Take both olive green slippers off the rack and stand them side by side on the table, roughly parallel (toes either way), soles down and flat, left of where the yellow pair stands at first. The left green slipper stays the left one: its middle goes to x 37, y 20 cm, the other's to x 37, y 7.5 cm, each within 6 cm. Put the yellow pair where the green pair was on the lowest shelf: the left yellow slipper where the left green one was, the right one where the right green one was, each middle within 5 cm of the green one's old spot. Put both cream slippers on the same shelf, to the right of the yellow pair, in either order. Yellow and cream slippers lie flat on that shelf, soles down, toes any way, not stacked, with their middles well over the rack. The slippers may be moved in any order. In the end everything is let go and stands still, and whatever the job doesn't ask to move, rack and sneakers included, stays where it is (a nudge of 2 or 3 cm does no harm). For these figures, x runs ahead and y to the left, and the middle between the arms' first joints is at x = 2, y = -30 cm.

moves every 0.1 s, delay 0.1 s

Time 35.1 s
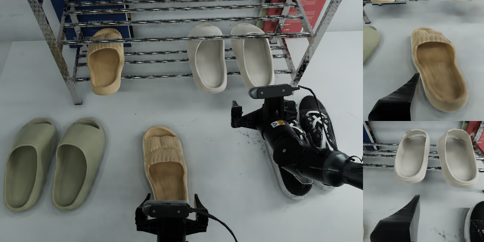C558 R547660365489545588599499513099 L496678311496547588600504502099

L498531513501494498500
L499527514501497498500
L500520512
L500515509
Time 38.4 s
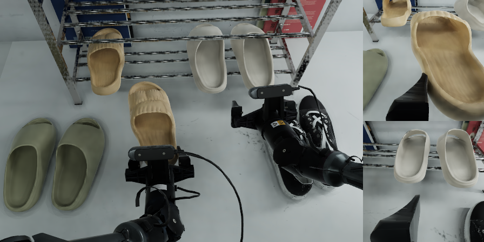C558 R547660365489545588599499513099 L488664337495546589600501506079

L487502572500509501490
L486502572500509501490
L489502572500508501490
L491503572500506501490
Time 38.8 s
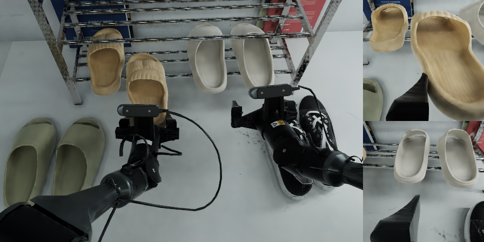C558 R547660365489545588599499513099 L482664362502545589600500498079

L494504570500504501490
L497506566
L499511553
L499516542
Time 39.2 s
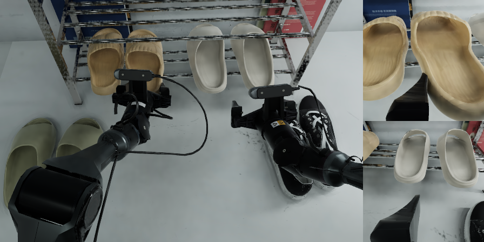C558 R547660365489545588599499513099 L478665385505545589600500494079

L500520525
L501521513
L501514505
L501506503
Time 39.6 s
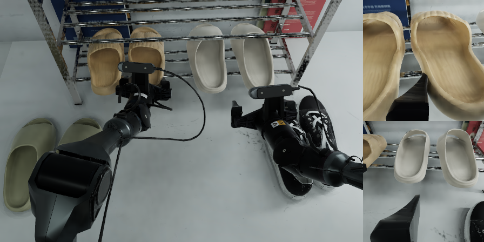C558 R547660365489545588599499513099 L479671393506546588600501492079

L500505501500500499522
L500505501500499499522
L500505500499499499517
L499506500
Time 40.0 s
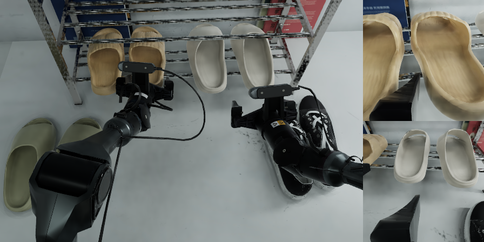C558 R547660365489545588599499513099 L479671394507546589600501492099

L500504500
L500502500
hold
hold
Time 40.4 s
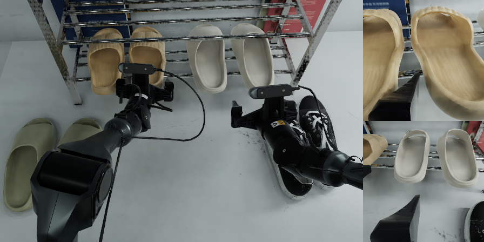C558 R547660365489545588599499513099 L479673394506547588600501492099

hold
L499495489
L498490478
L496483461
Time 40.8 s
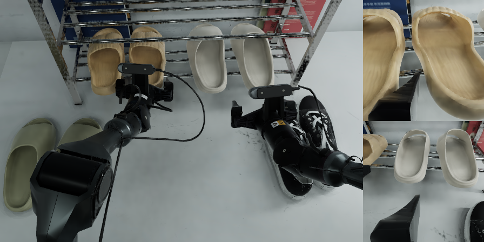C558 R547660365489545588599499513099 L478672392506547588600501493099

L496477449
L497476443
L497477443
L498483453
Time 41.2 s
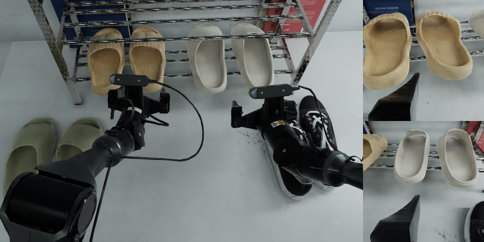C558 R547660365489545588599499513099 L476664377505546589600501493099

L498488463
L499494478
L500498488
L501501494
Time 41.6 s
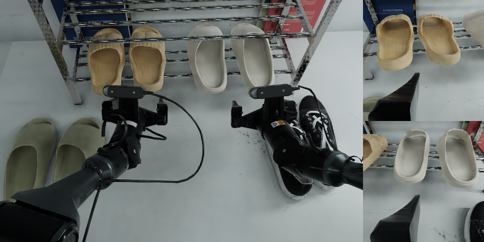C558 R547660365489545588599499513099 L476659367505545589600500494099

L502502495
L502502495
L502501496
L501500498
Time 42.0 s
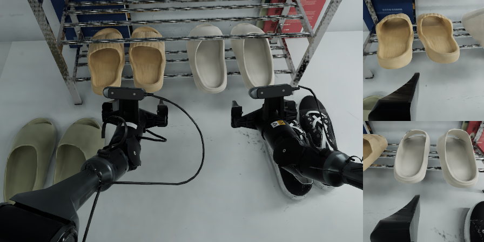C558 R547660365489545588599499513099 L476660366506546589600500493099

hold
hold
hold
hold
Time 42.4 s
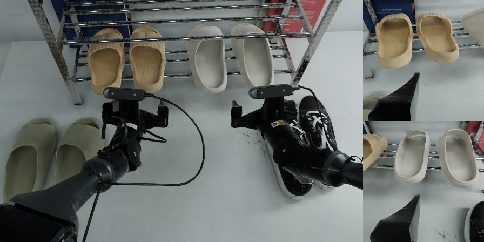C558 R547660365489545588599499513099 L476660366506546589600500493099

hold
hold
hold
hold
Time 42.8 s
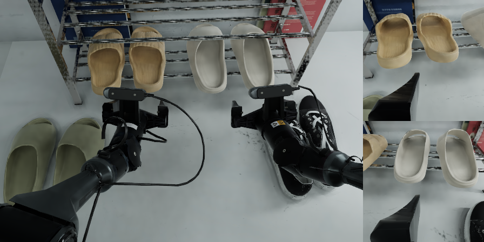C558 R547660365489545588599499513099 L476660366506546589600500493099

hold
hold
hold
hold
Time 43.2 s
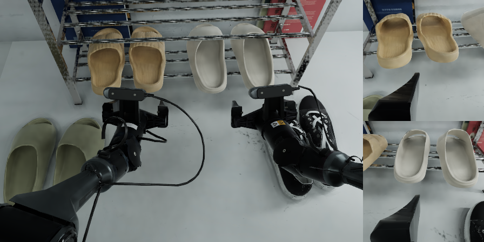C558 R547660365489545588599499513099 L476660366506546589600500493099

done
